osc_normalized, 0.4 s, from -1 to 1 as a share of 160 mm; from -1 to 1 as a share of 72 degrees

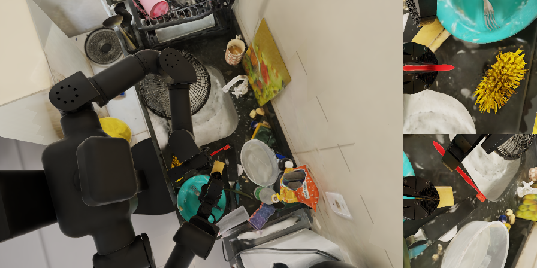R 336 -122 64, 48 47 -74, 71 -71 0, 0. L 308 -35 66, 16 3 -99, -16 99 1, 10. Camera 275 -78 1158, 5 14 -99, 94 -35 0

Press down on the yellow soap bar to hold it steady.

[0.003, 0.000, -0.064, 0.000, 0.000, 0.000, 1.00, -0.045, 0.156, 0.011, 0.011, 0.029, -0.399, 1.00]
